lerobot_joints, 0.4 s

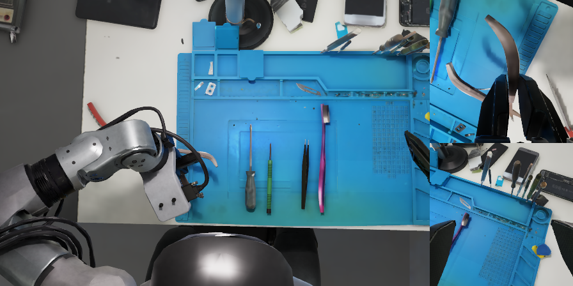R joints -9 -47 -48 -39 9 81 76, 240 -272 201, 73 34 -60, 40 -92 -4, 82. L joints -56 69 -58 -26 7 -12 -74, 170 88 69, -19 -28 -94, -39 90 -19, 9. Camera 154 10 865, 8 3 -100, 4 -100 -3
{"right_j1.pos": -8.8, "right_j2.pos": -46.8, "right_j3.pos": -48.1, "right_j4.pos": -39.4, "right_j5.pos": 8.9, "right_j6.pos": 81.0, "right_j7.pos": 75.8, "right_grip.pos": 100, "left_j1.pos": -55.7, "left_j2.pos": 68.8, "left_j3.pos": -58.2, "left_j4.pos": -25.7, "left_j5.pos": 7.2, "left_j6.pos": -12.5, "left_j7.pos": -74.2, "left_grip.pos": 12}

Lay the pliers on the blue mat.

{"right_j1.pos": -8.8, "right_j2.pos": -46.8, "right_j3.pos": -48.1, "right_j4.pos": -39.4, "right_j5.pos": 8.9, "right_j6.pos": 81.0, "right_j7.pos": 75.8, "right_grip.pos": 100, "left_j1.pos": -69.9, "left_j2.pos": 50.1, "left_j3.pos": -69.0, "left_j4.pos": -17.2, "left_j5.pos": 18.9, "left_j6.pos": -42.9, "left_j7.pos": -82.7, "left_grip.pos": 0}
